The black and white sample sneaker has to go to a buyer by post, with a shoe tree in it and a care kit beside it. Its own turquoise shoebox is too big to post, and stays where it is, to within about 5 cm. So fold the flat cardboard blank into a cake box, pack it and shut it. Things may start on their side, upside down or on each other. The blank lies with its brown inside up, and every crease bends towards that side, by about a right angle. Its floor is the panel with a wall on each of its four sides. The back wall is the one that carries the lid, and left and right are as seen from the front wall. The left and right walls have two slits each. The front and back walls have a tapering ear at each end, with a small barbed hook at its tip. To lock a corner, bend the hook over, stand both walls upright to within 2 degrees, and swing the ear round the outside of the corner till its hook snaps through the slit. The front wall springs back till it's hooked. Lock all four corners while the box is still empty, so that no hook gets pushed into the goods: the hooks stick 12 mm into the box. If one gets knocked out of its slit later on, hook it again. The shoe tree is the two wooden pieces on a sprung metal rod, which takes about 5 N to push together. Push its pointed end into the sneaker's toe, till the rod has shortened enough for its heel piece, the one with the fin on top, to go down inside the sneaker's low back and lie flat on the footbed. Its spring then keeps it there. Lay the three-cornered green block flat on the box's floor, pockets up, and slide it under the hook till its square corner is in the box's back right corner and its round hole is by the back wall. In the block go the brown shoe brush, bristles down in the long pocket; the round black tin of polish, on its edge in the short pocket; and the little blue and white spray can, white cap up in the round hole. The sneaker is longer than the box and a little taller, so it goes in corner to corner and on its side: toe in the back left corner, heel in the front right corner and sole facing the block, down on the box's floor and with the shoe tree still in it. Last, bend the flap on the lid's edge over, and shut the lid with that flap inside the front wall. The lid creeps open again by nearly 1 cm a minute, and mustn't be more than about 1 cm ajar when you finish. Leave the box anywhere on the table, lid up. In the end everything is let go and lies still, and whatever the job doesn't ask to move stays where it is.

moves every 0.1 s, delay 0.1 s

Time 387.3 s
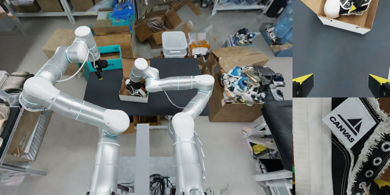C558 R456796471473594519429495429080e600722417 L397748468500600500512500401085e372641348

R500502501
R501502502499501499490
R500502501498500499490
R499503501
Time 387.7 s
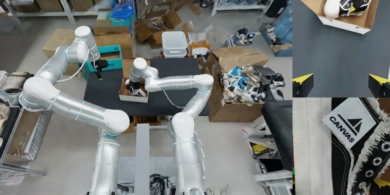C558 R456797471474595518429494429080e599721418 L397748468500600500512500401085e372641348

R499501503
R499501501500501499514
R499501499500500499507
R499500499500500500505
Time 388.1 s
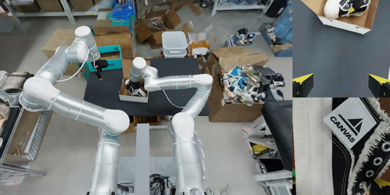C558 R455798471475595517429494430081e598722418 L397748468500600500512500401085e372641348

hold
R502502499
R502502499
R502502499
R501502499
R501502499
R501502499
R501502499
hold
